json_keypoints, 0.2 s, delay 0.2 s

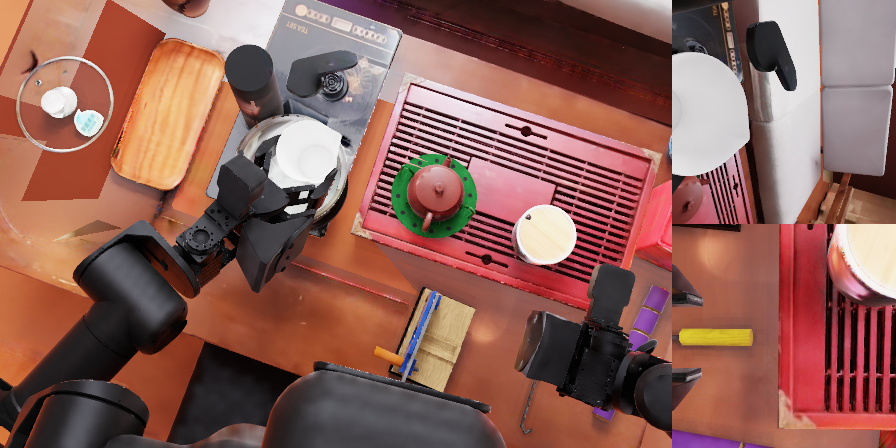R 222 -289 87, 10 -2 -99, -11 -99 1, 45. L 395 125 236, 80 -45 -39, -47 -88 7, 73. Camera 156 37 1252, 15 3 -99, 21 -98 0
{"right": {"points": [209.3, -286.3, 206.5, 225.2, -256.0, 86.9, 218.4, -321.0, 87.4]}, "left": {"points": [298.8, 179.2, 283.4, 373.0, 83.8, 239.1, 416.4, 165.7, 232.9]}}

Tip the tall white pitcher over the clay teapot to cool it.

{"right": {"points": [209.4, -286.4, 206.4, 225.3, -255.7, 86.8, 218.4, -321.6, 87.3]}, "left": {"points": [253.8, 245.6, 315.4, 342.1, 177.0, 264.5, 365.5, 223.8, 269.0]}}
